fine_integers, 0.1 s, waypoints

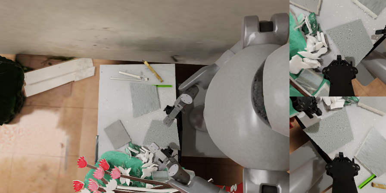R 217 3 33, 30 38 -88, 82 -57 3, 0. L 241 191 34, 23 -31 -92, -64 -77 10, 0. Camera 343 85 1283, 1 -15 -99, -100 -5 0
21722,283,3314,-25282,-13319,-6724,0,24060,19141,3352,27183,-9516,4775,0

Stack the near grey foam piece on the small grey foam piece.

21862,641,1698,-25305,-13320,-6801,0,23897,19494,1485,27589,-9474,4650,0
